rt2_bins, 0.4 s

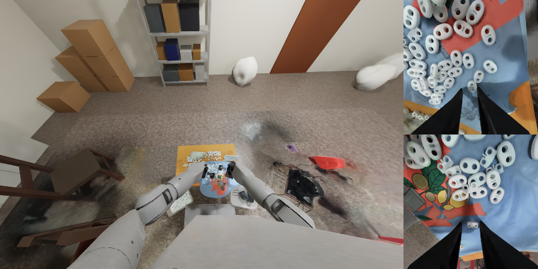R 402 -167 15, -6 1 -100, 91 -41 -6, 30. L 415 64 17, 0 -2 -100, -91 42 -1, 25. Base. Camera 163 60 1072, 54 1 -84, 0 -100 -2

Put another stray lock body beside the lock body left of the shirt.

0 130 127 128 128 128 128 195 128 127 128 128 128 127 213 128 128 128
